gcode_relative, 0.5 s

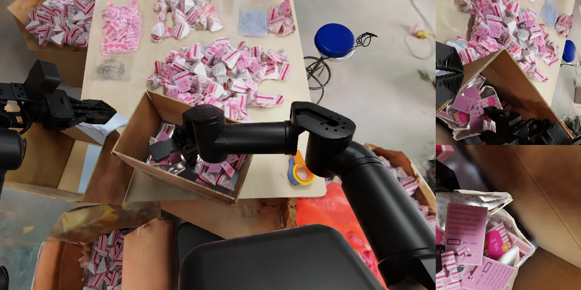R 372 136 217, -10 27 -96, 91 40 2, 47. L 475 292 453, 25 -58 -78, -94 -33 -6, 0. Camera 164 31 1030, 30 -4 -95, -12 -99 0

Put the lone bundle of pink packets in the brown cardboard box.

T1 G91 G1 X-0.1 Y0.4 Z-2.4 A0.0 B0.0 C0.0 S5.6
T2 G91 G1 X2.5 Y-0.4 Z-1.3
